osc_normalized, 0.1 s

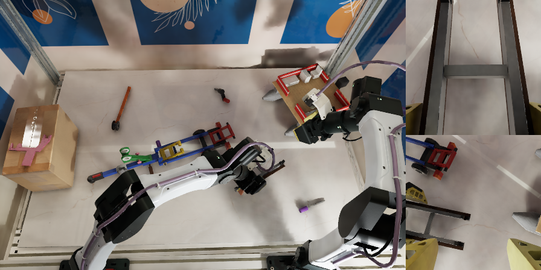R 364 -310 209, 35 53 -78, 67 -72 -18, 58. L 278 -172 66, 23 -52 -82, -83 -54 11, 82. Camera -37 -10 905, 48 -1 -88, -2 -100 0

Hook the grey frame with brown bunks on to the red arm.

[0.000, 0.000, 0.000, 0.000, 0.000, 0.000, -0.24, 0.019, 0.044, 0.044, -0.044, 0.110, 0.010, 0.11]
